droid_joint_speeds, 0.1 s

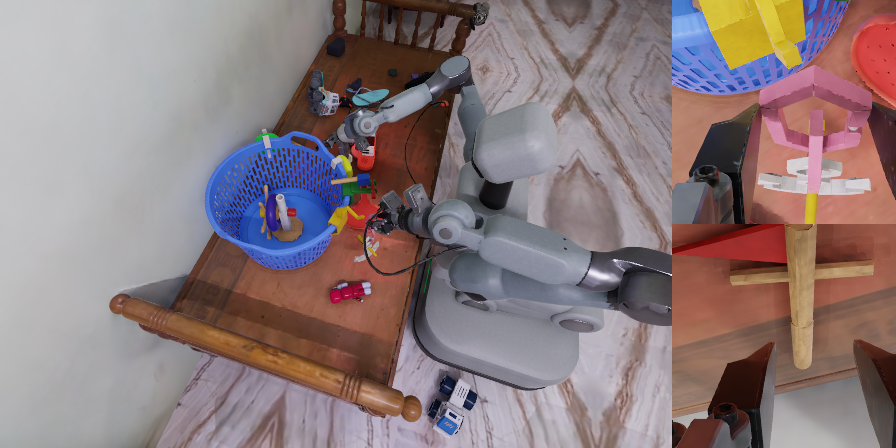R joints -133 -28 85 101 -46 7 -43, 638 -346 71, 70 -9 -71, 24 96 13, 32. L joints 20 80 -34 -139 -152 37 26, 296 119 343, 59 -31 -75, -52 -85 -6, 42. Camera 241 638 1180, 16 -49 -86, -95 -31 0

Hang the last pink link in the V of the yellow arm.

[-0.03, 0.00, -0.02, -0.01, -0.05, -0.03, 0.01, 0.69, 0.00, 0.00, 0.00, 0.00, 0.00, 0.00, 0.00, 1.00]
